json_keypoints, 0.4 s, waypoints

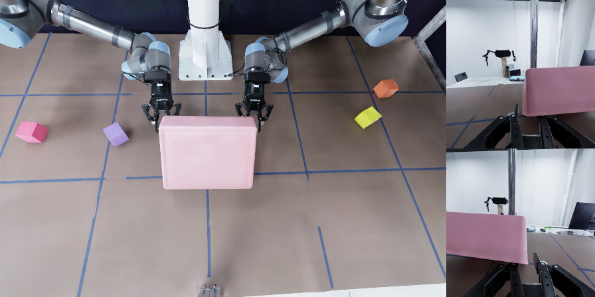R 472 -154 147, 97 5 -22, 6 -100 4, 36. L 482 162 149, 97 -9 -23, -11 -99 -4, 36. Camera 857 1 807, -41 7 -91, 6 100 5
{"right": {"points": [355.3, -160.5, 173.4, 470.3, -126.2, 145.5, 473.8, -182.1, 147.7]}, "left": {"points": [365.7, 173.2, 176.0, 479.1, 134.0, 147.6, 485.0, 189.9, 149.9]}}

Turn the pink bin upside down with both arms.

{"right": {"points": [307.2, -153.0, 122.8, 422.1, -122.5, 90.3, 423.6, -178.2, 91.3]}, "left": {"points": [317.3, 166.8, 124.8, 431.2, 132.7, 92.7, 434.6, 188.2, 93.8]}}
